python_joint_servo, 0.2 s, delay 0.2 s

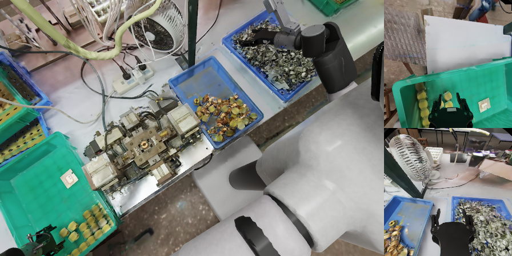R joints -9 14 3 -125 10 61 5, 466 -229 129, 80 10 -59, 14 -99 2, 70. L joints 1 63 -19 -42 -130 48 58, 238 752 5, 18 10 -98, 98 -2 18, 48. Camera 110 279 736, 26 -17 -95, -55 -83 0
right.servo_j([-0.154, 0.237, 0.055, -2.181, 0.171, 1.072, 0.092])
right.gripper.move(0.070)
left.servo_j([0.026, 1.108, -0.340, -0.731, -2.265, 0.845, 1.019])
left.gripper.move(0.048)

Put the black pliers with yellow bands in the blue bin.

left.servo_j([0.464, 1.059, -0.723, -1.205, -2.352, 0.927, 1.143])
left.gripper.move(0.070)
